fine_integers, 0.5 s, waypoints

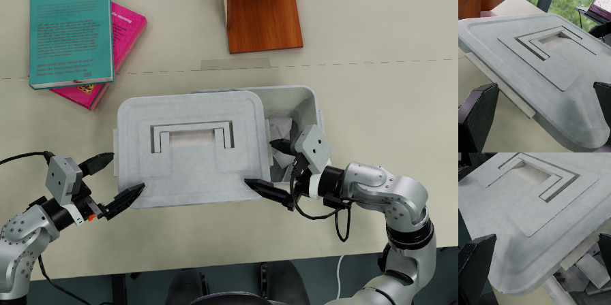R 265 -58 198, 41 84 -36, 78 -52 -33, 82. L 259 166 202, 57 -79 -24, -72 -61 33, 79. Camera 78 7 918, 28 -1 -96, -5 -100 0
26468,-5755,19775,-19581,-7747,-10616,8180,25908,16605,20243,19254,-6034,12648,7902

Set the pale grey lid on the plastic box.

28761,-11983,19820,-20864,-6634,-11060,8180,27990,9170,19677,18588,-6682,11912,7898
